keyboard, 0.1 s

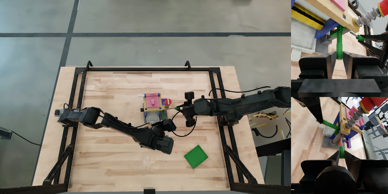R 194 914 352, -73 61 30, -7 -50 86, 13. L 106 917 279, 45 50 74, 70 -71 6, 12. Camera 1027, 1 91 42, 100 -1 0

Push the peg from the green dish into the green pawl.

R> x13 L> w2 x12
